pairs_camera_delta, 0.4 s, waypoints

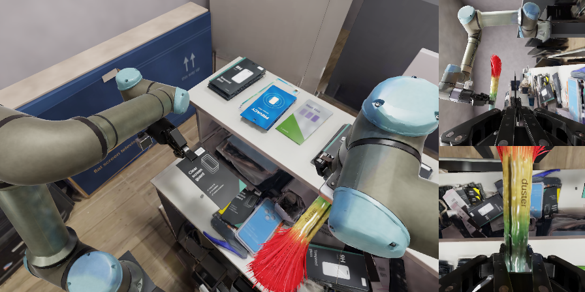R 262 95 549, 17 45 88, -70 -57 43, 36. L -82 33 735, 70 58 -42, 0 59 81, 3. Camera 913, 0 -59 -81

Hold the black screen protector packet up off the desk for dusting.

R: position x=+52 y=+19 z=-19 rotation rx=-4.2 ry=-18.8 rz=-21.5 grip=-36 | L: position x=-8 y=-33 z=-29 rotation rx=+2.1 ry=+1.2 rz=+4.4 grip=-3
